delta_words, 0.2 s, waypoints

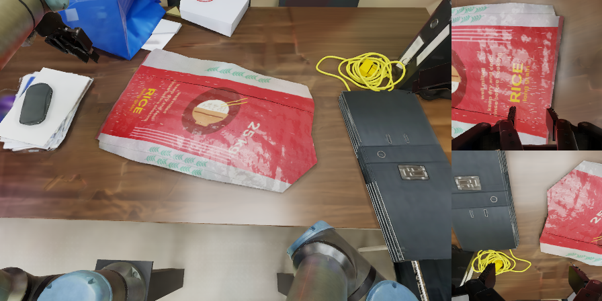R 381 349 288, -1 88 47, -100 -3 4, 88. L -417 517 559, 33 94 5, -92 31 24, 40. Camera 750, -1 90 43, 100 2 0

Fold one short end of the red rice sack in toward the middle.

L left 7 down 65 away 49 tipnear 6 cw 4 tipright 3 close 7
